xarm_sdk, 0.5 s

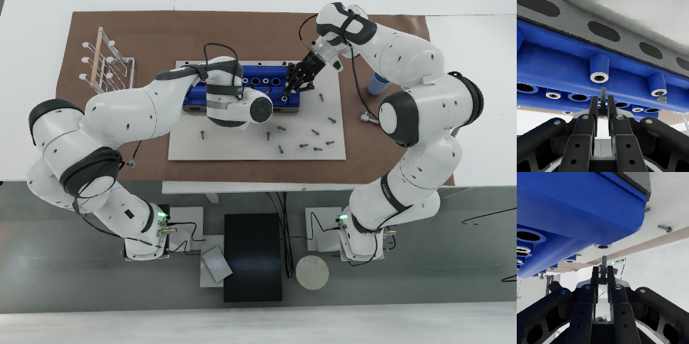R 435 -125 134, -47 63 -62, -80 -60 0, 12. L 421 73 138, 59 30 -75, -44 90 2, 12. Camera -181 -22 1149, 29 0 -96, 0 -100 0
right.set_servo_cartesian([434.5, -124.8, 134.3, -179.7, 51.7, -53.3])
right.set_gripper_position(117)
left.set_servo_cartesian([421.1, 72.5, 138.3, 178.8, 41.5, -154.6])
left.set_gripper_position(119)

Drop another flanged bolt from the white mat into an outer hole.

right.set_servo_cartesian([435.0, -124.5, 115.8, -179.1, 51.2, -52.8])
right.set_gripper_position(0)
left.set_servo_cartesian([424.0, 69.6, 120.6, 179.2, 41.4, -154.3])
left.set_gripper_position(0)
